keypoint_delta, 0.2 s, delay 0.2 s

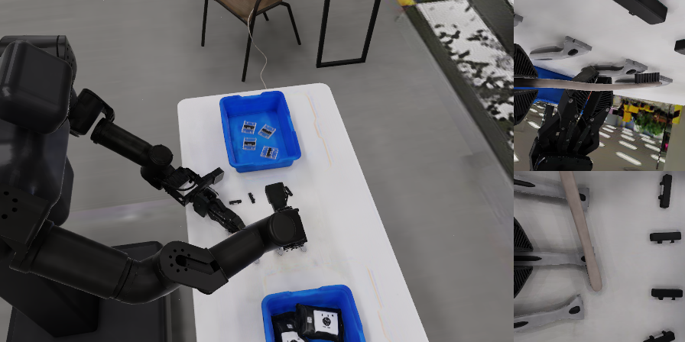R 54 1145 593, -10 93 36, 96 -1 29, 14. L -53 1115 609, 78 13 -61, 23 -97 9, 10. Camera 1163, 0 81 59, 100 0 0

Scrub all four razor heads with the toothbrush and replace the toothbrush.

R500500500513500504487500496 L486496493497511498502491500
